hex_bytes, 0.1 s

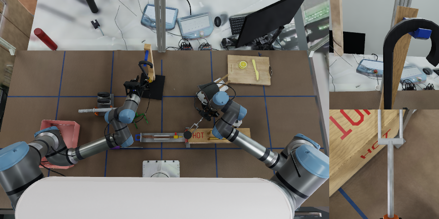R 287 1314 292, -4 100 -4, -74 0 67, 20. L -144 1118 466, 19 42 89, 98 -15 -14, 45. Camera 1460, 0 97 23, 100 0 0

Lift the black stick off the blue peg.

800800800800800800FFF80080586C8008008007C3
